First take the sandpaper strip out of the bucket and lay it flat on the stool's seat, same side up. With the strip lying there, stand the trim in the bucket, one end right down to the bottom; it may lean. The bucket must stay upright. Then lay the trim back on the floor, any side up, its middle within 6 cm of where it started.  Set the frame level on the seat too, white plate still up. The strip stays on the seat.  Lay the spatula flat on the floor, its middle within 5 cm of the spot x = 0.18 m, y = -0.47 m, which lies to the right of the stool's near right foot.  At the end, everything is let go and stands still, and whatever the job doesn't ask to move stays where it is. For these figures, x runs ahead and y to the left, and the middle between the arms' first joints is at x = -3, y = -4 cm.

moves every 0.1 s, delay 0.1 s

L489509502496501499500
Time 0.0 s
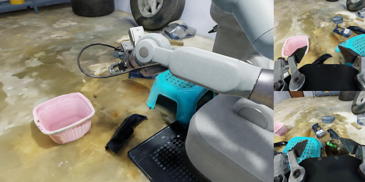C537 R602604531431560540552503585101e710549429 L485608427469559575591494542102e581565320

L477519504493502498500
L470522506492503498494
L471524505491503497494e437501491
L470523505491503498492e430486485
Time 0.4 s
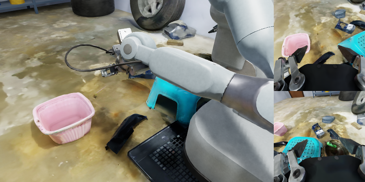C537 R602604531431560540552503585101e710549429 L476615429474567569592495539099e565568318

L472525505491503498495
L473527504491503497494
L472527503491503497500e427466497
L471526502490503497495e431467505
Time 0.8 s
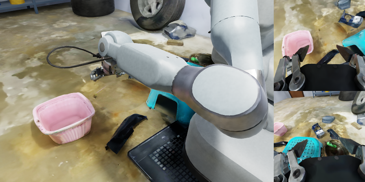C537 R602604531431560540552503585101e710549429 L464625432480576561593497535090e533558315

L471526501490503497500
L470525502490502497495
L470525502491502497500e444474522
L469525502490503498494
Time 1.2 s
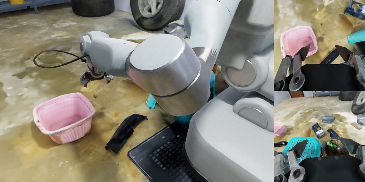C537 R602604531431560540552503585101e710549429 L453634433486585551595497531085e509548321

L469526501490503498500
L469524503490503498493e458486534
L468523503489503498495e457483538
L466523501488503498493
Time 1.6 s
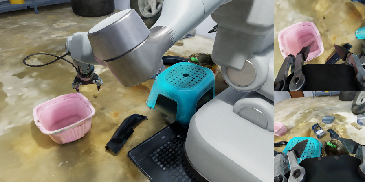C537 R602604531431560540552503585101e710549429 L444643434491591541596497528079e494542331

L465524502487503497495
L462525501486505497492e460484557
L458526501485506498494e463491564
L453524501488512503490e473496555
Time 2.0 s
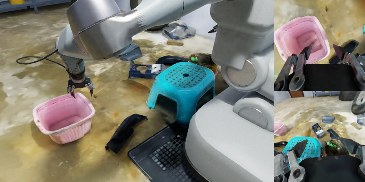C537 R602604531431560540552503585101e710549429 L434654436499596526598495521069e481539348

L453520500494516508492e484501539
L467518496497516508489
L479518495498517507492
L486513500499518506489
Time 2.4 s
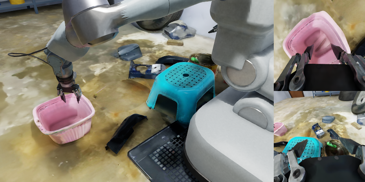C537 R602604531431560540552503585101e710549429 L420661436494597522600507496057e475539361

L489510498499517506492
L492508498499517507488
L494509497499517507492
L495511497499518506489
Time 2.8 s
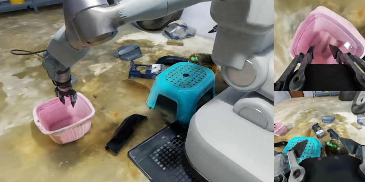C537 R602604531431560540552503585101e710549429 L416665435491597523595515474045e474540364

L494512496499518506493
L494517490494516503495
L496521487491514500500
L496515492493509500500
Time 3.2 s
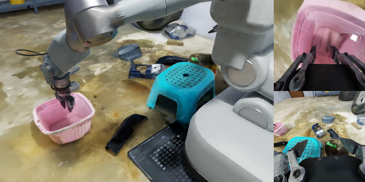C537 R602604531431560540552503585101e710549429 L415672433492598519583517447037e474542368

L494511491494506501500
L497511491495506500500
L499511494496506499500e502510510
L498509493496505500500
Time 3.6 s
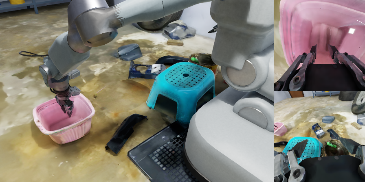C537 R602604531431560540552503585101e710549429 L413676430493599513579514440037e473544373

L499508494497503500500
L500506496497503500500
L500505496498502500500
L501505497498502500500
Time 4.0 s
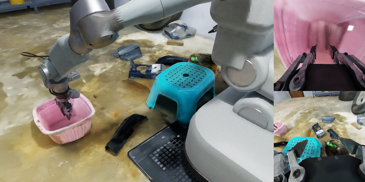C537 R602604531431560540552503585101e710549429 L413678428493599510576511435037e474546376

L501506496498503499500
L501507496497504499500
L499505495498502500500
L500503497
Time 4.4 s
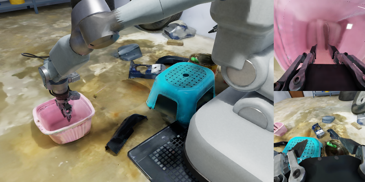C537 R602604531431560540552503585101e710549429 L413680427494600507573509432037e474547378

L501502498
L501501498
hold
hold
hold
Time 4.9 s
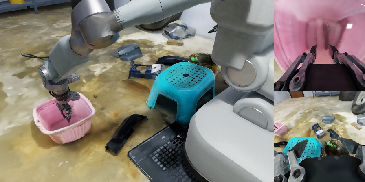C537 R602604531431560540552503585101e710549429 L412680427494600507573509432037e474548378

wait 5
L501503500
L501505500500499499500
L502506499
L500504500
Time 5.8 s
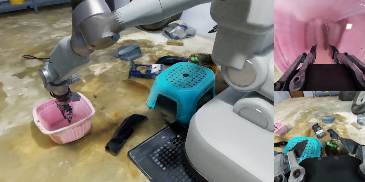C537 R602604531431560540552503585101e710549429 L413681426495600507573508432037e474548378

L500504500500498499500
L501505501
L501505500500498499500
L501503501
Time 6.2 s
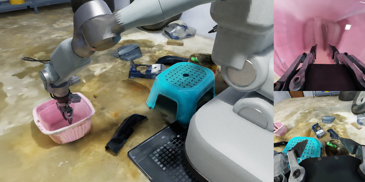C537 R602604531431560540552503585101e710549429 L414684426496600506574507434037e474550380

L501503502
L501504501500498499500
L501506501
L500503501
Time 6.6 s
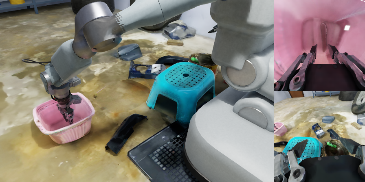C537 R602604531431560540552503585101e710549429 L415685426497600506576506435037e475551381

L500503500501498499500
L500504501
L501506500500498499500
L501504502
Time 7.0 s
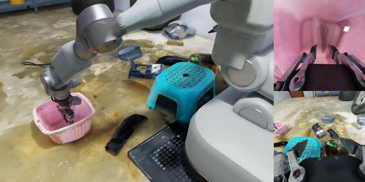C537 R602604531431560540552503585101e710549429 L415687425498600506577506436037e475553382

L501503502
L500504501500498499500
L501505501
L500503501
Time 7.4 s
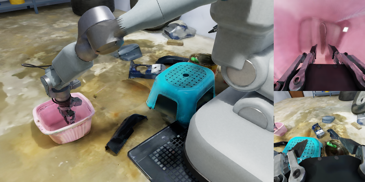C537 R602604531431560540552503585101e710549429 L416689426499600506578504438037e476554384

L500503500501498499500
L501505501
L501506500500498499500
L501504500
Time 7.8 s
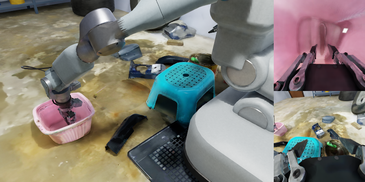C537 R602604531431560540552503585101e710549429 L416691425500600507579504439037e477556385

L500503501
L500504501
L501506502501499499500
L500504502
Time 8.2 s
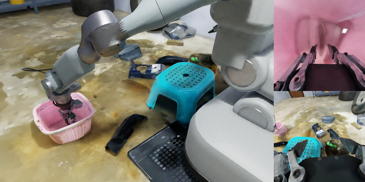C537 R602604531431560540552503585101e710549429 L417693425501600507580503440037e478558387

L499503500
L499504500
L500506502
L499504502
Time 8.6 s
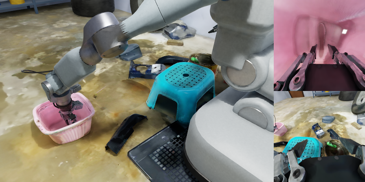C537 R602604531431560540552503585101e710549429 L417695425501600507580503440037e479560389

L498502501
L499502501
L500502501
L500502502
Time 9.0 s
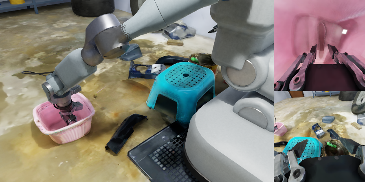C537 R602604531431560540552503585101e710549429 L417696425501600507580503440037e480561391

L499501502
L499502502
L499502502
L500502501
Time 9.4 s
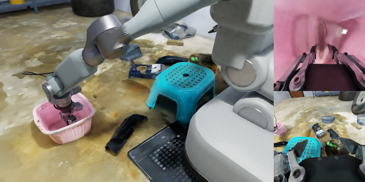C537 R602604531431560540552503585101e710549429 L417697425501600507580503440037e480562392

hold
L499501502
L499501502
L500502502
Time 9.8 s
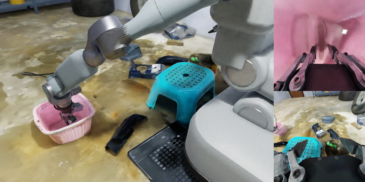C537 R602604531431560540552503585101e710549429 L417697425501600507580503440037e481563392

L500500500
hold
hold
hold
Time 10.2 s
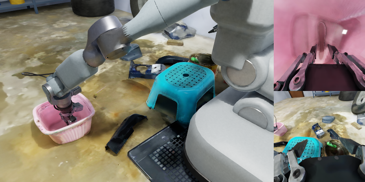C537 R602604531431560540552503585101e710549429 L417697425501600507580503440037e481563392

hold
L501500503500501500500
L502500504500502500500
L501500504500502500494
L501499504500501500494
L501499504500501500487
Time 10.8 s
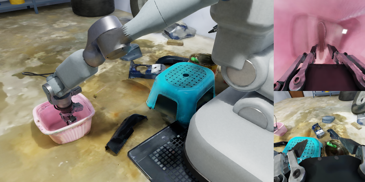C537 R602604531431560540552503585101e710549429 L417697425501600506579503439034e481563392

L500500505500501500487
L500499504501501500487
L499499503501500500487
L499499502500500500488
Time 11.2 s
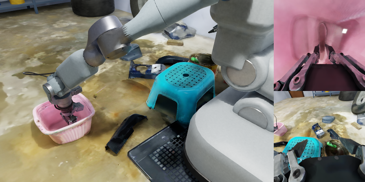C537 R602604531431560540552503585101e710549429 L417697426502600507579503439021e481563393

L499499501500500500494
L499499501500500500494
L499499501500500500494
L499499501500500500504
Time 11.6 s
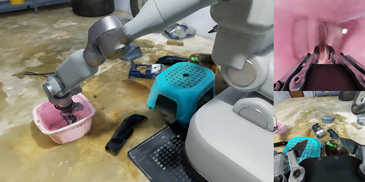C537 R602604531431560540552503585101e710549429 L417697426502600507579503439020e480561390

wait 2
L500475497504501497500
L501451493507501494500
L498437492509501494500
L506440501510502493500
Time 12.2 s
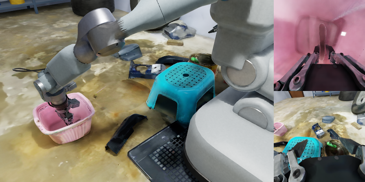C537 R602604531431560540552503585101e710549429 L416682421507599513579502439020e476552378

L515442505511503491500
L517441503511502491500
L530451509508502494500e506477455
L542461515505502497500e510479455
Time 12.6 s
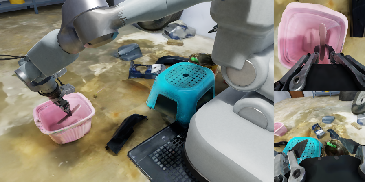C537 R602604531431560540552503585101e710549429 L422662420518595524579501438020e475540363

L550478521504502497500
L545489519503502498500
L541496515
L539497514
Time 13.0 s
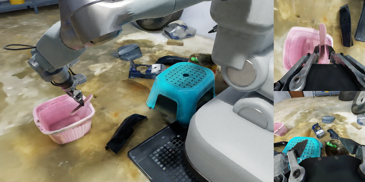C537 R602604531431560540552503585101e710549429 L439654427520594528578502438020e478534351

L539497514
L540498513
L540498512501502499500
L541498512
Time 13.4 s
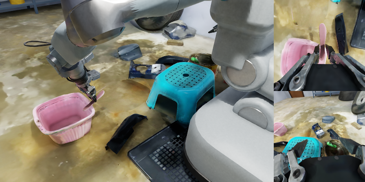C537 R602604531431560540552503585101e710549429 L451653432520594529578502437020e479532347

L539498512
L540498512501501498500
L540498512e504504494
L538498511e504505494
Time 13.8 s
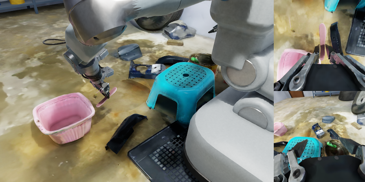C537 R602604531431560540552503585101e710549429 L466652437522593530577502437020e480531345

L538496514
L538496514
L539496513501501499500
L539497513
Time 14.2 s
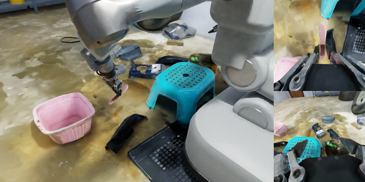C537 R602604531431560540552503585101e710549429 L479651442522593530578502437020e481533344

L539498512
L540498512501501499500
L541497512
L540497512501501499500
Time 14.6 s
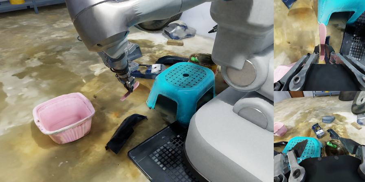C537 R602604531431560540552503585101e710549429 L493650447522593531578502437020e481535345

L540497512
L540497511501501498500e502515505
L540497511e502517506
L538497513
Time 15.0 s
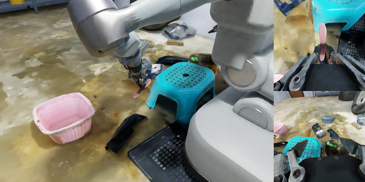C537 R602604531431560540552503585101e710549429 L508649451524592531577502437020e481539348

L538496514
L539496513501502499500
L538496512
L538497511
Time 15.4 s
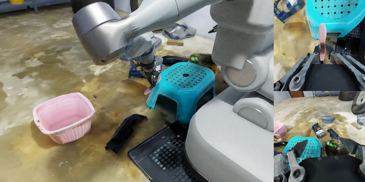C537 R602604531431560540552503585101e710549429 L521648457524592532577502436020e480545353

L539497511501501499500
L536496512e478482543
L534496511
L534496510501502500500
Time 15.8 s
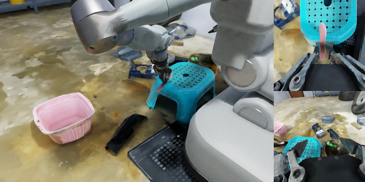C537 R602604531431560540552503585101e710549429 L537647462525591533577501437020e475544367

L534497509e492494544
L535497509e494496547
L534496512
L535497511
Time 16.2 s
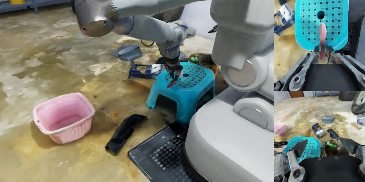C537 R602604531431560540552503585101e710549429 L552646468526591533577502436020e472542388

L536497511501501500500
L535496511
L535497510
L535498510501502499500
